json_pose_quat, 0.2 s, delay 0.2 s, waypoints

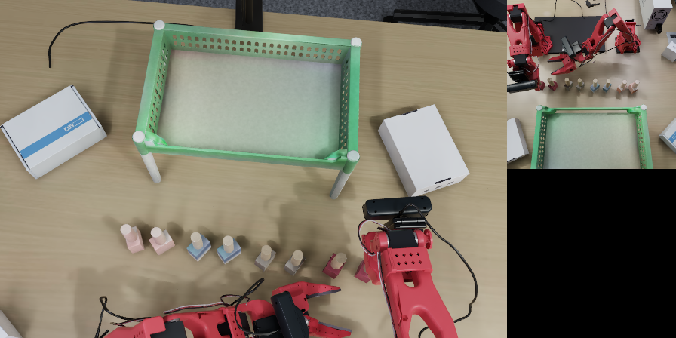R 172 -169 56, -1 0 -100, -99 -12 1, 35. L 114 -122 42, 35 -88 -32, 93 35 6, 53. Camera 4 7 831, 36 1 -93, 6 -100 2
{"right": {"position": [0.172, -0.169, 0.056], "rotation": [0.006, 0.747, -0.664, -0.003], "gripper": 0.035}, "left": {"position": [0.114, -0.122, 0.042], "rotation": [0.493, 0.478, 0.657, -0.310], "gripper": 0.053}}

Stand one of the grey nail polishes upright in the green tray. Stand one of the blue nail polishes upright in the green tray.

{"right": {"position": [0.157, -0.170, 0.096], "gripper": 0.042}, "left": {"position": [0.120, -0.061, 0.062], "rotation": [0.510, 0.451, 0.672, -0.291], "gripper": 0.054}}
